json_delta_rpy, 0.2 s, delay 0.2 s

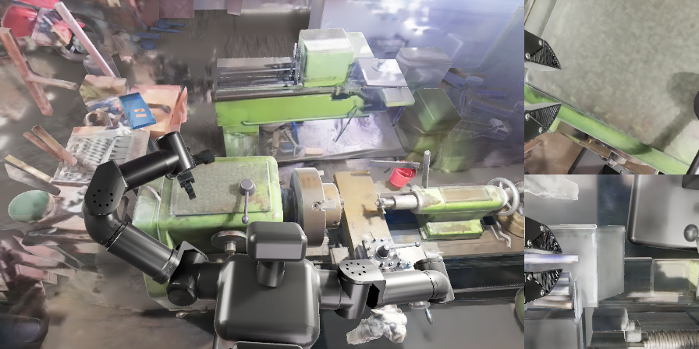R 151 -423 -332, 13 10 -99, 98 14 14, 17. L 386 337 117, 0 0 -100, -84 -55 0, 39. Camera -200 23 1154, 56 2 -83, 7 -100 2

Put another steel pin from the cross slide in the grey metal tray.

{"right": {"position": {"x": 0.4, "y": 1.3, "z": 20.0}, "grip": 0.15}, "left": {"grip": 0.39}}
